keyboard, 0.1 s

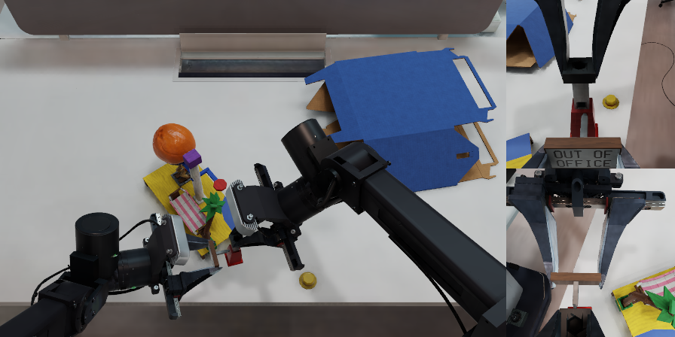R -25 674 299, -75 63 -19, -30 -6 95, 20. L -73 716 284, 91 31 27, 28 2 -96, 44. Camera 867, -1 85 53, 100 1 0

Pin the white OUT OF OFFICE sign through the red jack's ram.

R> x20 L> d2 x44
